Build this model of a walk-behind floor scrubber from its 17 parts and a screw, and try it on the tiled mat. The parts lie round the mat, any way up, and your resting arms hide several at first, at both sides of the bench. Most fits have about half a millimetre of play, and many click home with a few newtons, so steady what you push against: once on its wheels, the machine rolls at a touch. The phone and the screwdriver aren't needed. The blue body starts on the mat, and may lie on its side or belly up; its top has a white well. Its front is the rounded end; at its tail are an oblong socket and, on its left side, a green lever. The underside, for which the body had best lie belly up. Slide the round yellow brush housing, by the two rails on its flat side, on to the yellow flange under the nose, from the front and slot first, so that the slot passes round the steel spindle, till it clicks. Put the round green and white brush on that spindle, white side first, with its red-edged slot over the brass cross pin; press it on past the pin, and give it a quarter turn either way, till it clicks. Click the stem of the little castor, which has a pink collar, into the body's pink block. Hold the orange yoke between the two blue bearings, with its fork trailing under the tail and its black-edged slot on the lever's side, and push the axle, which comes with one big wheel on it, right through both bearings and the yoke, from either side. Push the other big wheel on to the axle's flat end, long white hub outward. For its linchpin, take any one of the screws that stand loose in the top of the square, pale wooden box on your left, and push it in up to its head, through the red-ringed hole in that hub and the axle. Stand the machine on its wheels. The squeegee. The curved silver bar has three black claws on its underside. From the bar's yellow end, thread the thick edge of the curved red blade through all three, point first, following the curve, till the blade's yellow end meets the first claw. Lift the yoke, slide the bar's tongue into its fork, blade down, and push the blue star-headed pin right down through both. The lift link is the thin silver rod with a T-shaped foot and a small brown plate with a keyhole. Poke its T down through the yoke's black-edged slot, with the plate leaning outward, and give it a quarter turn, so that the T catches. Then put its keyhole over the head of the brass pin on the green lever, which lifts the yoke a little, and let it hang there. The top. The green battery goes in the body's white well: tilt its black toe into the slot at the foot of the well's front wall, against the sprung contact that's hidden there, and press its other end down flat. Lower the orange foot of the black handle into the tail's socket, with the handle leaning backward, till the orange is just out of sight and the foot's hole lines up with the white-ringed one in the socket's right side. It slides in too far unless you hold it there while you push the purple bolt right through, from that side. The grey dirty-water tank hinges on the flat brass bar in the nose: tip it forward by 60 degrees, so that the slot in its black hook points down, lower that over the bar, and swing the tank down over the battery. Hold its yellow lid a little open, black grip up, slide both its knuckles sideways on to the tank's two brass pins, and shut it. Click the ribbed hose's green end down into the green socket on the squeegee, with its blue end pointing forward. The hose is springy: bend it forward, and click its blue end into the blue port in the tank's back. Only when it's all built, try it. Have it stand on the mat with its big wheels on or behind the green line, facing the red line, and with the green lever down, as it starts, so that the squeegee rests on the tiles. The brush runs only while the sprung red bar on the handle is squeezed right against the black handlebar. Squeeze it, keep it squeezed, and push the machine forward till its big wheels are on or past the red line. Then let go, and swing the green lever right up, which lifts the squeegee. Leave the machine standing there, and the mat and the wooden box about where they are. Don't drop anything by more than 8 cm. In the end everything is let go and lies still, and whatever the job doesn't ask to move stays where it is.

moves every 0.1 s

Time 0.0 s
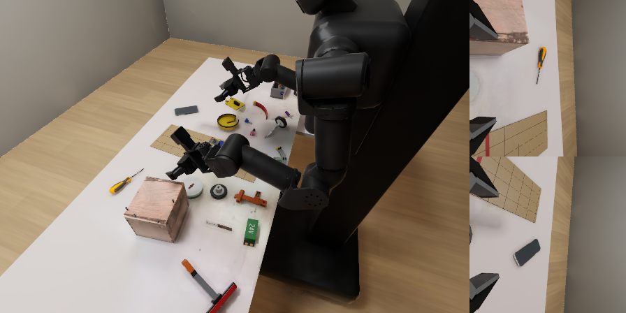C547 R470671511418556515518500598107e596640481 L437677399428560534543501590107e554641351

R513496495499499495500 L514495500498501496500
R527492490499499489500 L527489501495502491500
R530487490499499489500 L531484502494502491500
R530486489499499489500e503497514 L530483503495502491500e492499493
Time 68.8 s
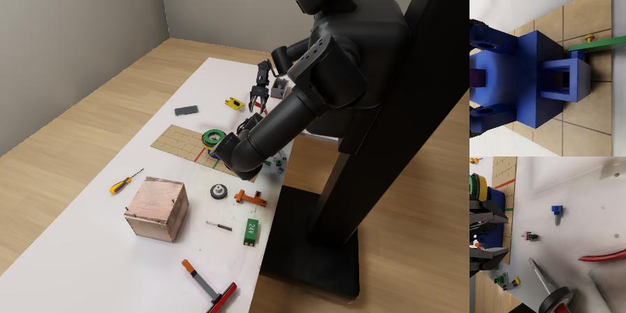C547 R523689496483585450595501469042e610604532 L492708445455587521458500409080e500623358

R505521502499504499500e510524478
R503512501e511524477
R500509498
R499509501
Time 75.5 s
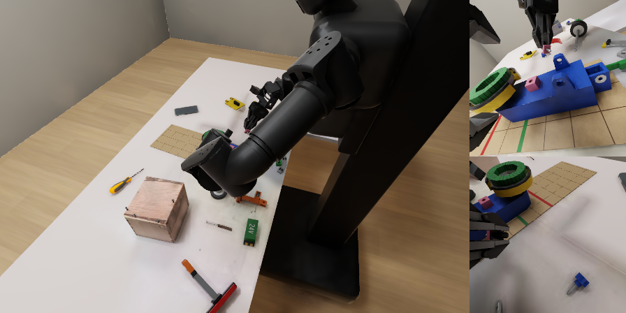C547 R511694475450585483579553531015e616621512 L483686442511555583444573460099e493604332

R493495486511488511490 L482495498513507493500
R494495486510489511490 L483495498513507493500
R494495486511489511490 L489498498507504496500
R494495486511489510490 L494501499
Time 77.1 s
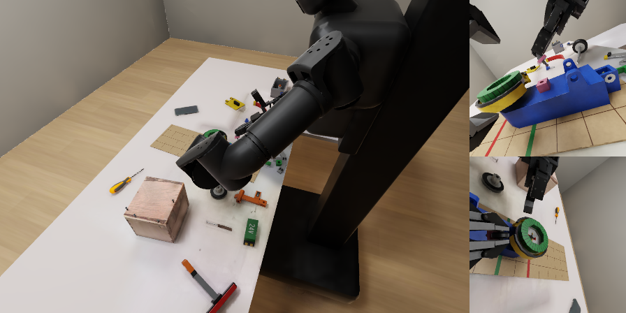C547 R498684455413546482499535594015e611625510 L478685441522541588448582475099e491605336

R492496487511490511490
R492496487511489510490
R492496488511489511490
R492495488511489511490
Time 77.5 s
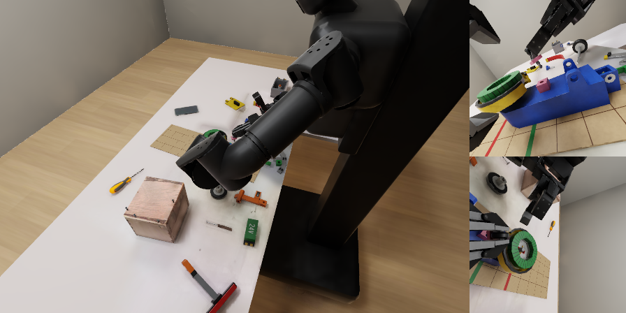C547 R495682449410535474479518596015e608626510 L478685441522541588448582475099e491605336

R493496487511490511490
R492495488511490511490
R495499492506494506490
R497504497502498502490
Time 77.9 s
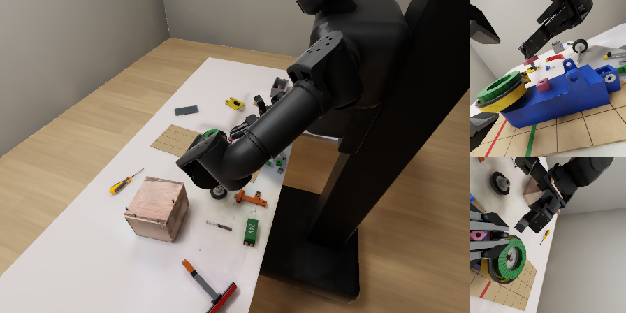C547 R493680446410528468467503594015e604628510 L478685441522541588448582475099e491605336

R499508498501499501490
R499509498501499501490
R499508498
R499507498501499501490
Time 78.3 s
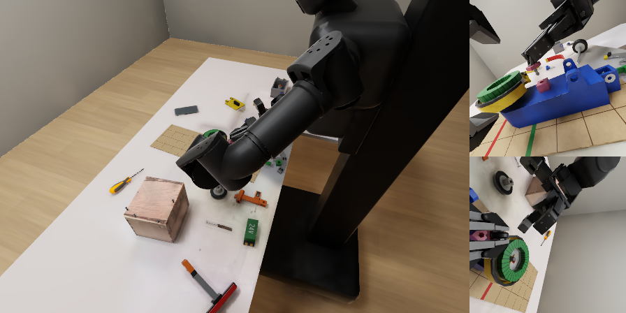C547 R493683446410527467466502594015e603629509 L478685441522541588448582475099e491605336

R498507498
R498507498501499501490
R499503498
hold
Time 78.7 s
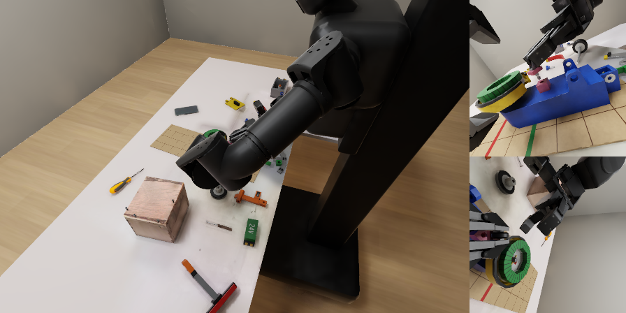C547 R493685445410526466465501594015e602629508 L478685441522541588448582475099e491605336

hold
hold
R500501499
R501502500
R501502500
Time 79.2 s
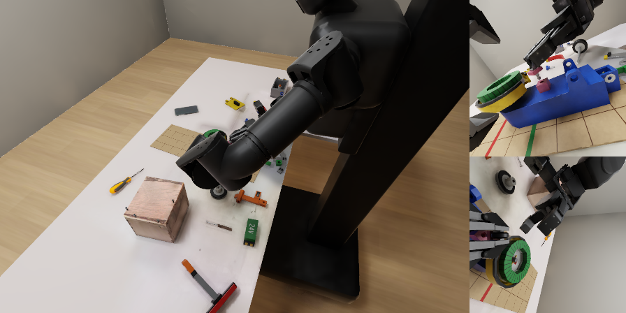C547 R493686445410526466465501594015e602630508 L478685441522541588448582475099e491605336

R501502500
R501503499
R501504499
R501504499
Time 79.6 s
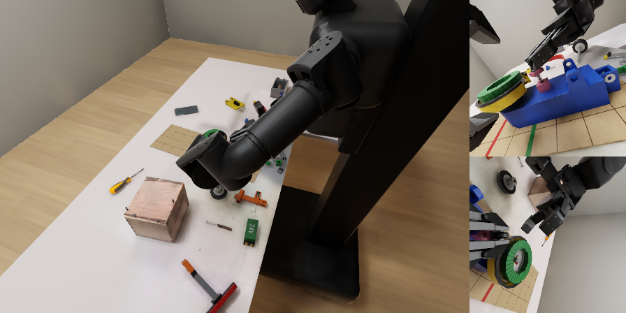C547 R493687445410526466465501594015e602630507 L478685441522541588448582475099e491605336

R500505500
R500505499
R500504499
R500504499
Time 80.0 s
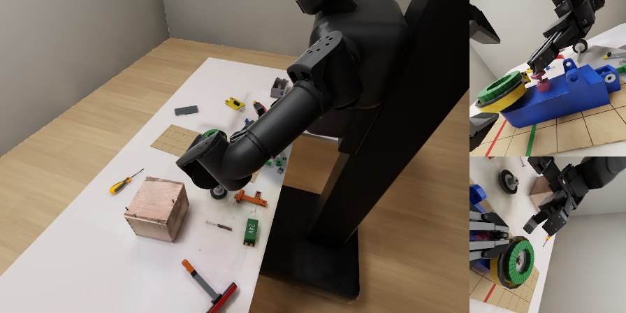C547 R493688445410526466465501594015e602630507 L478685441522541588448582475099e491605336

R500504500
R500503500
hold
hold
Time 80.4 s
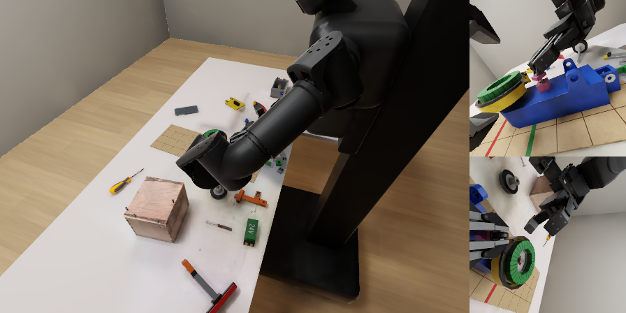C547 R493689445410526466465501594015e602631506 L478685441522541588448582475099e491605336

hold
R500504500
R500506500
R500507500
R500505500
